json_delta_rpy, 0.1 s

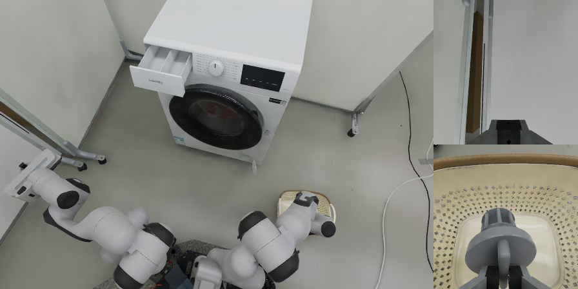R 353 -574 160, 35 6 -93, 13 -99 -2, 8. L 121 647 615, 25 96 -13, -97 25 0, 0. Camera 12 -168 1444, 44 12 -89, 27 -96 0

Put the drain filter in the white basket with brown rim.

{"right": {"position": {"x": -0.1, "y": -0.3, "z": -9.2}, "rotation": {"roll": 0.0, "pitch": 0.1, "yaw": -0.1}, "grip": 0.00}}
